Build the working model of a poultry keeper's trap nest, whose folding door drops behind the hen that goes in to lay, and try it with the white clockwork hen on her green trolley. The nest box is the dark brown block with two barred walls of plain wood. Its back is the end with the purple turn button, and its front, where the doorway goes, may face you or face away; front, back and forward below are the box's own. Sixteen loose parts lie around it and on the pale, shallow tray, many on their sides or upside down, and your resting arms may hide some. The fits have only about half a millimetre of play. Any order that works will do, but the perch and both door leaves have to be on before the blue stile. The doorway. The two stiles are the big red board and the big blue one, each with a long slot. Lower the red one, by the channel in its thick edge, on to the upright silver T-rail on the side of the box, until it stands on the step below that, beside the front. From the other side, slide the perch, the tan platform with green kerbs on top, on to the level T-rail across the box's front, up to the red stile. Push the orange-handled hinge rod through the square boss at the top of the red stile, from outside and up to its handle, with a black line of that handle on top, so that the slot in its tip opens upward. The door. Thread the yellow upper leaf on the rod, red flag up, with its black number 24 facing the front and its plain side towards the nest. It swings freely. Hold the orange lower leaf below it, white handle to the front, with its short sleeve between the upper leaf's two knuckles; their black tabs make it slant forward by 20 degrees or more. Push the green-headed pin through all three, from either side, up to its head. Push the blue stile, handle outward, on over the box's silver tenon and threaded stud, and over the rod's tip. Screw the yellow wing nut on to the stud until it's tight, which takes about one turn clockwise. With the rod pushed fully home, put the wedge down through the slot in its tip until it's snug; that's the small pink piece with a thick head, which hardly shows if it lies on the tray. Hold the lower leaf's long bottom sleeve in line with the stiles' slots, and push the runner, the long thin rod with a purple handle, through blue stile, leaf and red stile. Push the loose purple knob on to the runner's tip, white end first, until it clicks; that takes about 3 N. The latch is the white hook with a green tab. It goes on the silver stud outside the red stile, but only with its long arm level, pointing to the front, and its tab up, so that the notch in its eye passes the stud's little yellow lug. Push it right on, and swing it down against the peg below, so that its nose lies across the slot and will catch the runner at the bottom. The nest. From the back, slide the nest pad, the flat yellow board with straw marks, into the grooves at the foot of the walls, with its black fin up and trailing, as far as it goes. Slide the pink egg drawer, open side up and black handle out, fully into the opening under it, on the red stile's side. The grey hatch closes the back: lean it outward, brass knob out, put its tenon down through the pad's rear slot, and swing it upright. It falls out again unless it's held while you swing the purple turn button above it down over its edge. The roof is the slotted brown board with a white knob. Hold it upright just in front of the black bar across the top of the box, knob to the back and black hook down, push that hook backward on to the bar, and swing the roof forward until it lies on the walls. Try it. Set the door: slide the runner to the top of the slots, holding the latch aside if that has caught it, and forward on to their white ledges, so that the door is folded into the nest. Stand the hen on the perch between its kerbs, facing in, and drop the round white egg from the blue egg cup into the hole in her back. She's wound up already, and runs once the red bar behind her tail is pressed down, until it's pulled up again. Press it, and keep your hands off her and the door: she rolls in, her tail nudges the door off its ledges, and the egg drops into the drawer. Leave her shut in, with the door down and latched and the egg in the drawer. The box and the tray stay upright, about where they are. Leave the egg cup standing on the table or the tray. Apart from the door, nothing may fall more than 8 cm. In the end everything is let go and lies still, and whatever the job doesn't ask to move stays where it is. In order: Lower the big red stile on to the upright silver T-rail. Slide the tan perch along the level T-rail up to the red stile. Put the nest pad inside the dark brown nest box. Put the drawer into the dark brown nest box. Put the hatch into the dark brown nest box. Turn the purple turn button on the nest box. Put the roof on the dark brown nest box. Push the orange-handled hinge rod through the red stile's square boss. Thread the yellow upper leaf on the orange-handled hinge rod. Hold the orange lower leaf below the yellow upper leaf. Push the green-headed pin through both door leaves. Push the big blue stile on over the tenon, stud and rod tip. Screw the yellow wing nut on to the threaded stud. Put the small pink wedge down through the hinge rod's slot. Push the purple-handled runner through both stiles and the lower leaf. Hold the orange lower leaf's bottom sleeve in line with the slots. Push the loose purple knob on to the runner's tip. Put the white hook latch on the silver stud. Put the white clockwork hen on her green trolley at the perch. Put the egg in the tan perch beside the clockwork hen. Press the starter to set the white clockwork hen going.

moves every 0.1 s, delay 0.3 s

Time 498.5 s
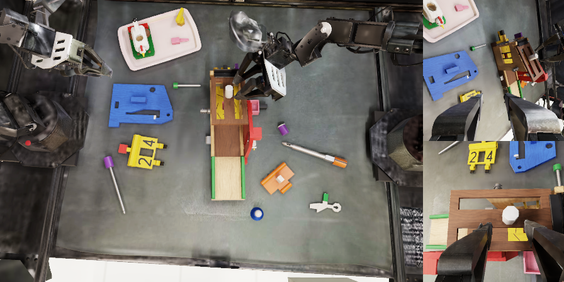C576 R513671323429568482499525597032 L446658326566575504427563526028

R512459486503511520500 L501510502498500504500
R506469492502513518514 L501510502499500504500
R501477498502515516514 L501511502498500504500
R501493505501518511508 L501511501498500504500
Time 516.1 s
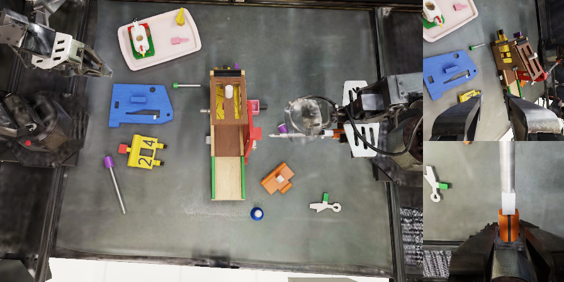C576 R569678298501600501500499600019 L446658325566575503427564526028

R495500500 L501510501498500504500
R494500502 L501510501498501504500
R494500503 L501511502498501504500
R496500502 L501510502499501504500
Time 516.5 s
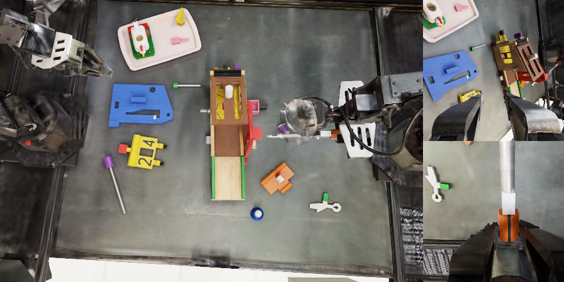C576 R568678298503600500500500600019 L446658326566575504427563526028

L501510503499500504500
L501510502499500504500
L502510502498500504500
L502510502498500503500
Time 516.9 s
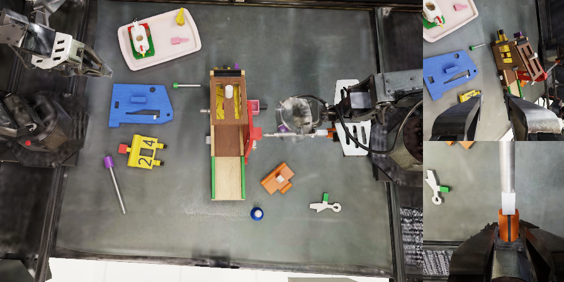C576 R566678299504600500500500600019 L446658325566575503427563526028

L502510501498501504500
L501510502498500504500
L501510502499501504500
L501510502499500504500
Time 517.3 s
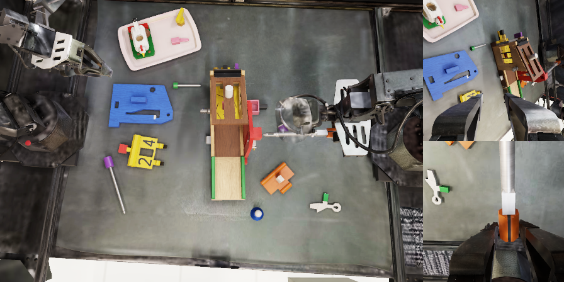C576 R566678299504600500501500600019 L446658326566575503427563526028

L501510502499501504500
L502509502498501503500
L502509502498501503500
L501510502498500504500
L501511502499500504500
L501510502499500504500
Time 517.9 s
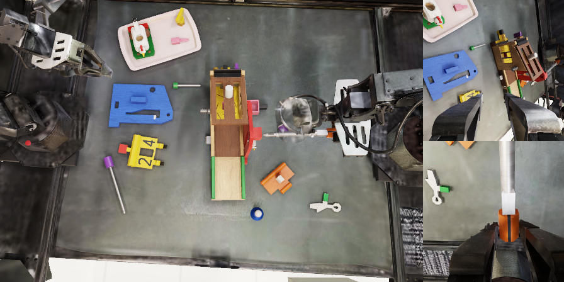C576 R566678299504600500501500600019 L446658325567575503428564526028

L501510501498501504500
L501511501498501504500
L501510502499501504500
L501510502499500504500
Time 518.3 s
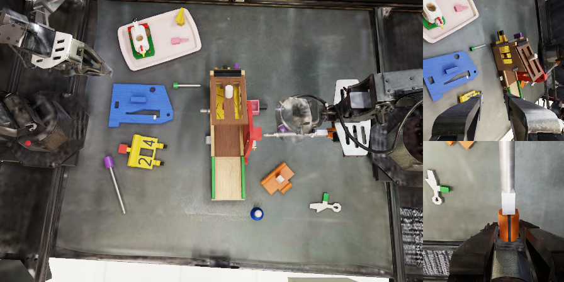C576 R566678299504600500501500600019 L446658326566575503427564526028

L501510502499500504500
L501510502498500504500
L501510501498501504500
L501510501498501504500
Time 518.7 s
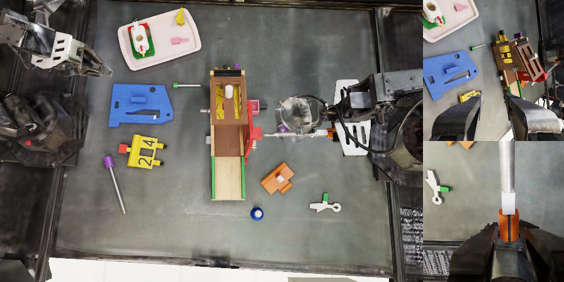C576 R566678299504600500501500600019 L446658326566575504427563525028

L502509502499501504500
L502510502499501504500
L502509502499501503500
L502510502498501503500
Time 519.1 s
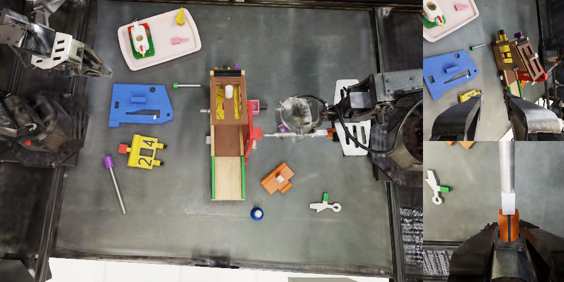C576 R566678299504600500501500600019 L446658326566575503427563526028

L502510502499500504500
L501510503499500504500
L501510502498500504500
L502509502498501503500
L501510502499501504500
L501510503499500504500
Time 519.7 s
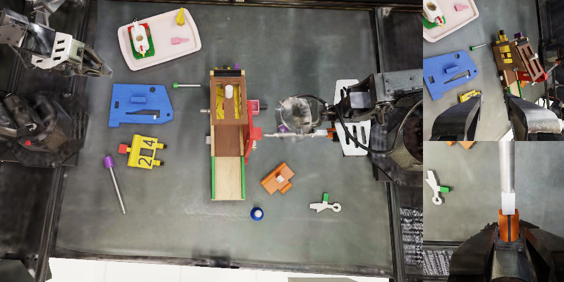C576 R566678299504600500501500600019 L446658325566575503427563526028

L501510502499500504500
L501510502498500504500
L502509502498500503500
L502510501498501504500
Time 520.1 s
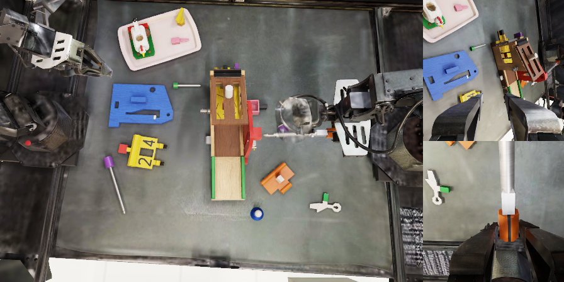C576 R566678299504600500501500600019 L446658326566575504427563526028

L501510502499501504500
L501510502499501504500
R499500500 L501510502498501504500
R498500500 L502510502499501504500
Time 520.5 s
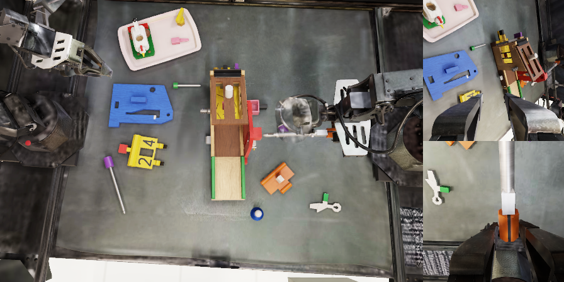C576 R566678299504600500501500600019 L446658326566575503427563525028

R497500500 L501510502498500504500
R497499500500501501490 L502510502498500504500
R497499500 L502510502498500504500
R496499500 L502510502498500504500
R495499500 L502510502498500504500
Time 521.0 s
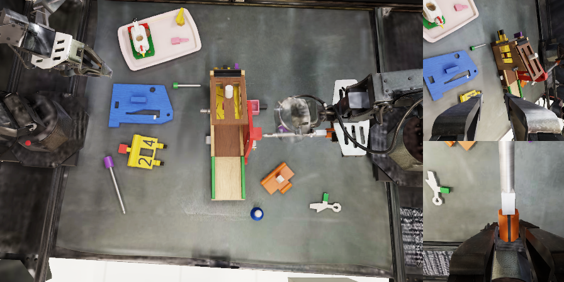C576 R566678299504600500501500600019 L446658326566575503427563526028

R493499500 L502510502498500504500
R493500500 L501510502499500504500
R492500500 L502509502499501503500
R493500500 L502510501499501504500
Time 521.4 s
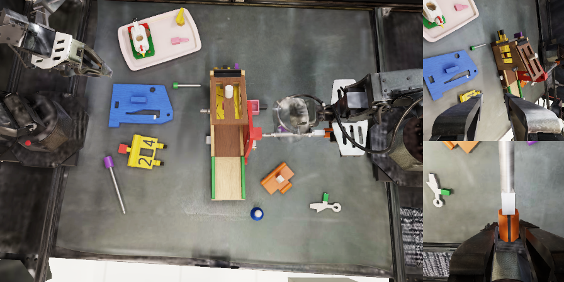C576 R564678299503600500501500600019 L446658326566575503427563525028

R493500501 L502510502499501504500
R493499500 L502510502498501504500
R492499500 L502510502498500504500
R493500500 L501510502498500504500
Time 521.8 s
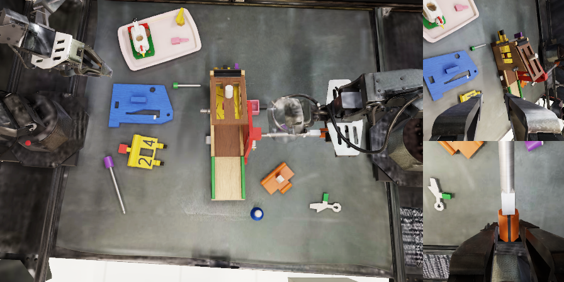C576 R562678299503600500501500600019 L446658326566575503427563526028

R493499500 L501510502498500504500
R493500500 L501510502499500504500
R492499500 L501509502499500503500
R493499500 L502509502499501503500
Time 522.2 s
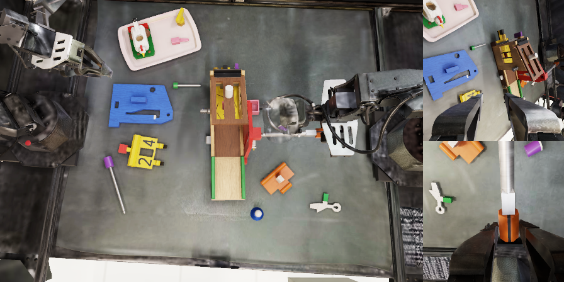C576 R560678299503600500501500600019 L446658325566575503427563526028

R493500500 L502510502498501504500
R493499500 L501510502498501504500
R492499501 L501510502499500504500
R500500500500500500490 L501510503499500504500
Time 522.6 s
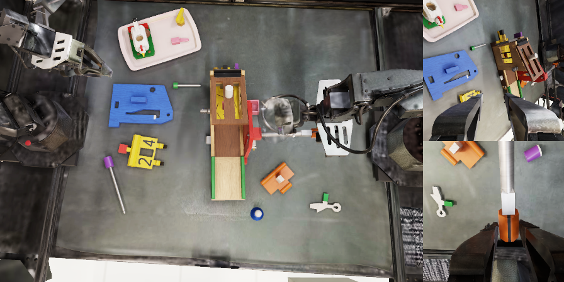C576 R558678299503600500501500600019 L446658325566575503427563526028

R500500500 L502510502499501504500
L502510502498501504500
L502509502498501503500
R501500499500501500490 L501510502499500504500
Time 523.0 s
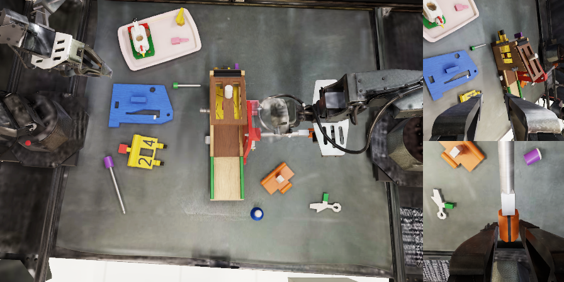C576 R556678299504600500501500600019 L446658326566575503427563525028

R500500498499502499490 L501510502499500504500
R499499497 L501510502498500504500
R499499497499502499490 L501509502498501504500
R496499499 L501510502499501504500
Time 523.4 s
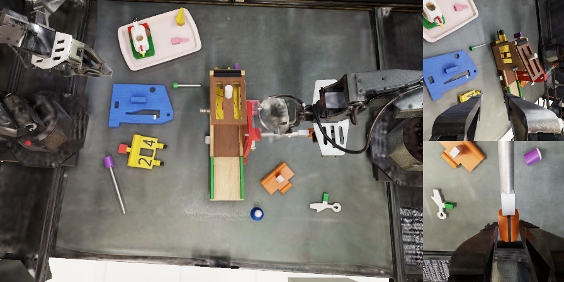C576 R556678299504600500502500600019 L446658326566575503427563526028

R494500499 L501510503499500504500
R495500500 L502510503499500504500
R494499500 L502509502498500503500
R492499500 L502510502498501503500
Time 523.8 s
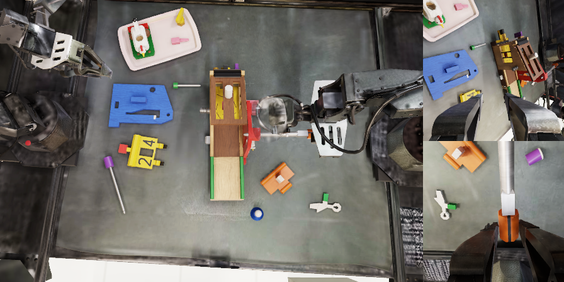C576 R555678298505600499503501600019 L446658325566575503427563526028

R494499500 L502510502499501504500
R494499500 L501510502499500504500
R493499500 L501511502498500504500
R493500500 L502510501498501504500
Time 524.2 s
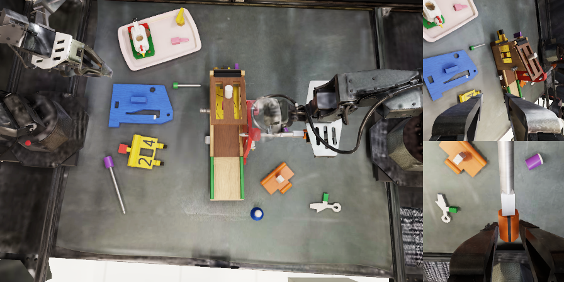C576 R553678298505600499503501600019 L446658325566575503427564526028

R493500500 L501510502498501504500
R493499500 L501510502499501504500
R494499500 L501510503499500504500
R494499500 L501510502499500504500
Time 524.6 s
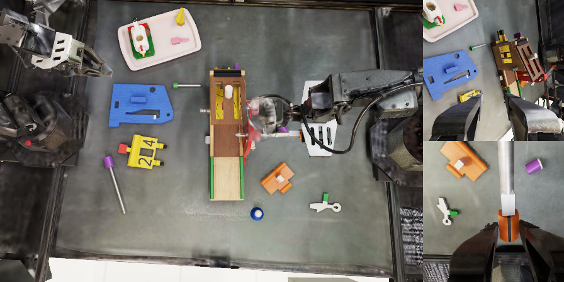C576 R551678298505600499503501600019 L446658325566575503427564526028

R493499500 L502510502498500504500
R494499500 L502509502498500503500
R494499500 L502510501498501504500
R492499500 L502509502499500503500
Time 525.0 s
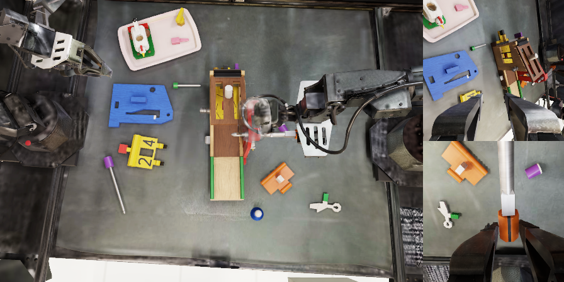C576 R548679298505600499503501600019 L446658326566575503427563526028

R493499500 L501510502499501504500
R496498499 L502510502498501504500
R499498500 L501510502498501504500
L501510502499501504500
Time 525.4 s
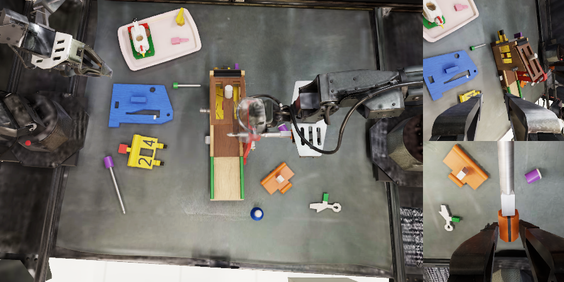C576 R546679298505600499503501600019 L446658326566575503427564525028

L502510503499500504500
L502510502499500504500
L502509502498500503500
L502509502498501503500
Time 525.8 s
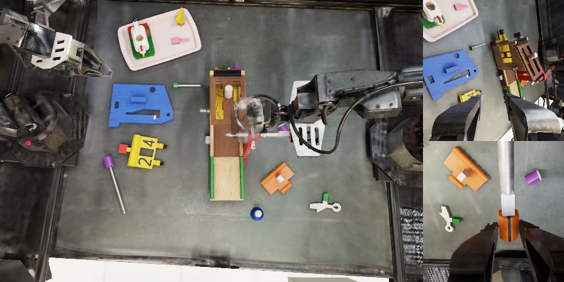C576 R546679298505600499503501600019 L446658326566575503427563526028

L501510502498501504500
L501511502498500504500
L501511502499500504500
L501510502499500504500
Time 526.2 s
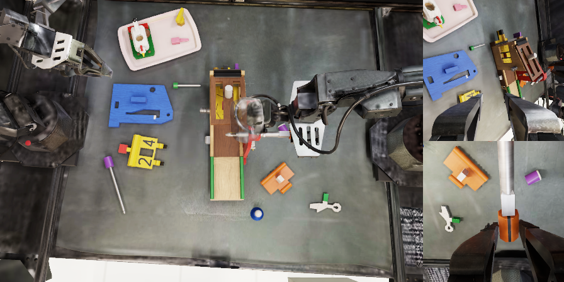C576 R546679298505600499503501600019 L446658325567575503427564526028

L501511502498501504500
L502510501498501504500
L501510501498501504500
L501510502498500504500
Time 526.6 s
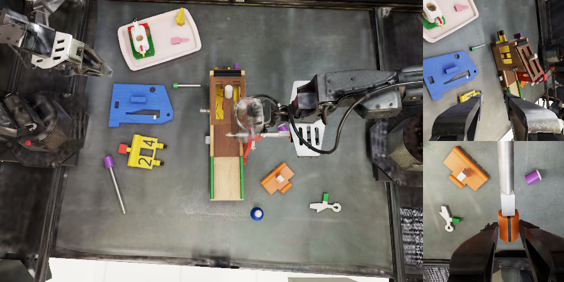C576 R546679298505600499503501600019 L446658326566575503427564526028

L501511502498500504500
L501511502499500504500
L501511502499500504500
L501511502498500504500
L501511501498501504500
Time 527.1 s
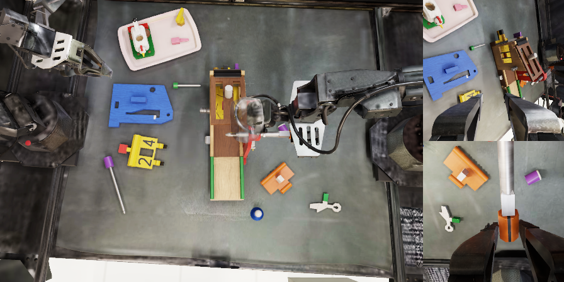C576 R546679298505600499503501600019 L446658326566575503427564526028

L501510501498501504500
L501511501498501504500
L501511502498500504500
L501511502499500504500
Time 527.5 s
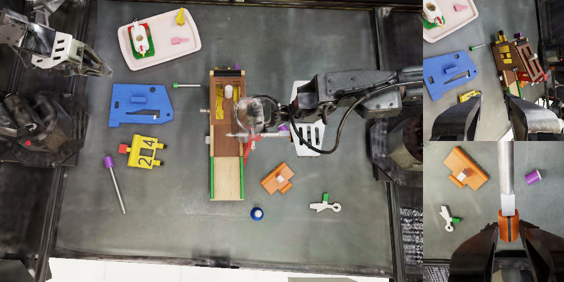C576 R546678298505600499503501600019 L446658326566575503427564526028

L501510502499500504500
L501510502499500504500
L501510501498501504500
L501510502498501504500
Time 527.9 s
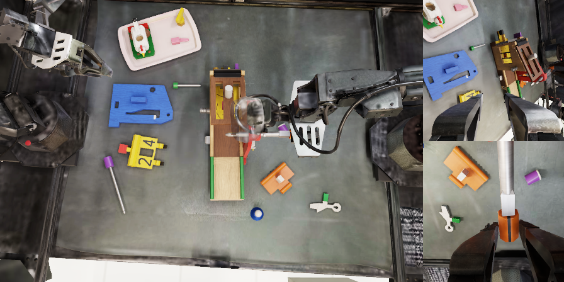C576 R546678298505600499503501600019 L446658326566575504427564525028

L501510502499501504500
L501510502499500504500
L502510502499500504500
L502510502498500503500
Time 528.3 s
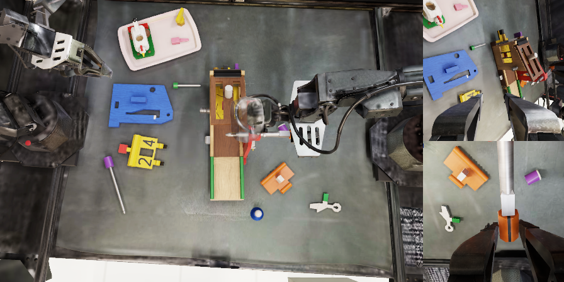C576 R546678298505600499503501600019 L446658325566575503427563526028

L502510502498501503500
L501510502499501504500
L500511503499500504500
L501511502498500504500
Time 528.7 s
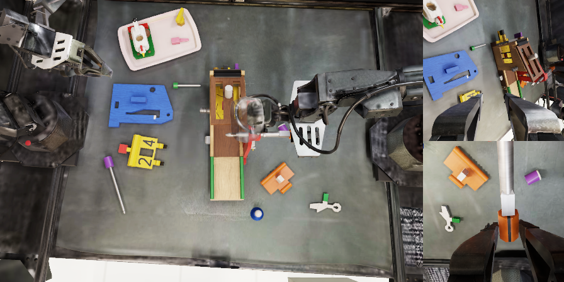C576 R546678298505600499503501600019 L446658325567575503427564526028

L501510501498500504500
L501510501498500504500
R497500500 L501510502498501504500
R494500500 L501511501498501504500
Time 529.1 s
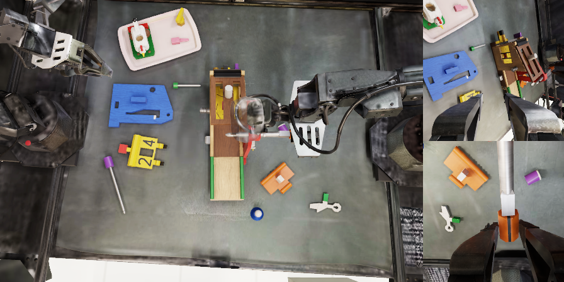C576 R546678298505600499503501600019 L446658326566575503427564526028

R494500500 L501511502499501504500
R494502500 L501510503499500504500
R493503500500501498490 L501510502499500504500
R494503500 L501511502498500504500
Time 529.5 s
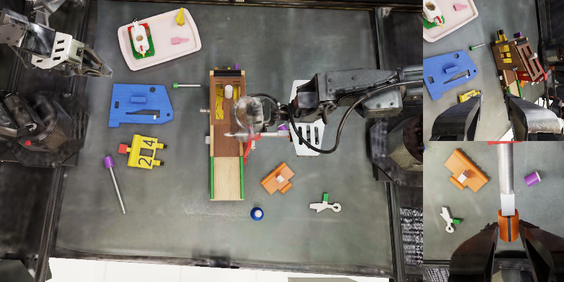C576 R545678298504600499504501600019 L446658325566575503427564526028

R494503500 L501510502498500504500
R493503500 L501510502498501504500
R494503500 L502510501499501504500
R494503500 L502510502499500504500
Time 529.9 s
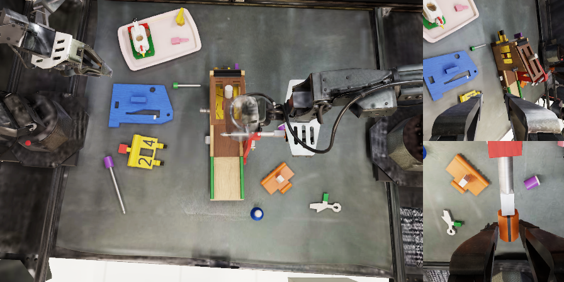C576 R543678298504600499504501600019 L446658326566575503427563526028

R493503500 L501510502498500504500
R494503500 L501510502498501504500
R494503500 L501510502499501504500
R493502500501501498490 L501510503499500504500
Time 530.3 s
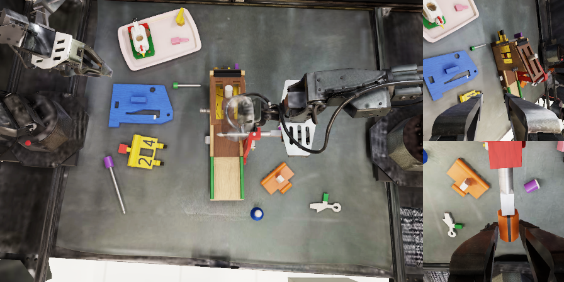C576 R541678298504600499504501600019 L446658326566575503427563526028

R494503500 L502510502499500504500
R494502500 L502510502498500504500
R493503499 L502510501498501504500
R494503499 L501510502498501504500
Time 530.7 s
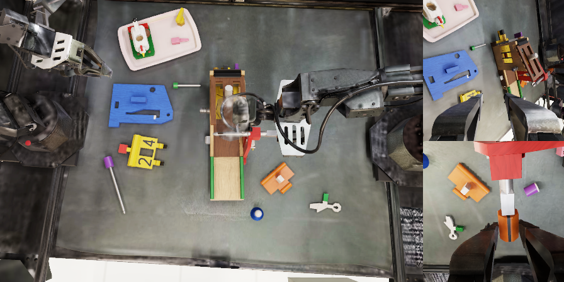C576 R538678298505600499506501600019 L446658326566575504427563525028

R495503499 L501510502499501504500
R496502499 L502510502499501504500
R496502499 L502509503499500503500
R496502499 L502509502498500503500
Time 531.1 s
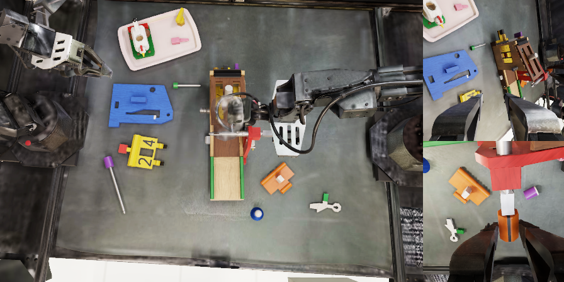C576 R537678298505600499506501600019 L446658325566575503427563526028

R496503499 L501510502498500504500
R495503499 L501510503499500504500
R495503499 L501510502499500504500
R495503499 L501510502498500504500
